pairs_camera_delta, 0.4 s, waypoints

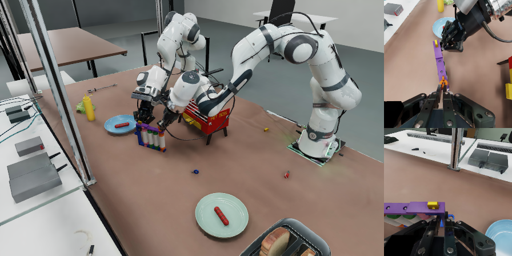R -279 1 1293, -29 95 -15, -91 -23 36, 8. L -140 1 1193, -40 56 73, 60 -44 67, 4. Camera 806, 0 -84 -55

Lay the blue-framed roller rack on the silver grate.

R: position x=+0 y=+0 z=+0 rotation rx=+0.0 ry=+0.0 rz=-0.1 grip=-8 | L: position x=+5 y=-3 z=+4 rotation rx=-0.1 ry=-9.2 rz=-6.0 grip=-3
